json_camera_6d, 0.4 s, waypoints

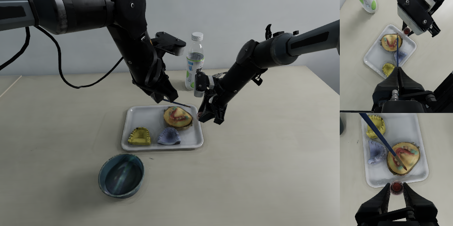R 105 6 559, -42 61 67, 10 -71 70, 31. L -29 -41 427, 21 52 82, 63 57 -53, 3. Camera 464, -2 -71 -71
{"right": {"position": [0.105, 0.006, 0.559], "rotation": [-0.902, -0.359, -0.239, 0.097, -0.708, 0.699], "gripper": 0.031}, "left": {"position": [-0.029, -0.041, 0.427], "rotation": [0.745, -0.633, 0.209, 0.632, 0.570, -0.525], "gripper": 0.003}}

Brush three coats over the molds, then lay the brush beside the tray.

{"right": {"position": [0.105, 0.006, 0.559], "rotation": [-0.902, -0.359, -0.239, 0.097, -0.709, 0.699], "gripper": 0.023}, "left": {"position": [-0.051, -0.034, 0.456], "rotation": [0.550, -0.754, 0.358, 0.813, 0.386, -0.436], "gripper": 0.000}}
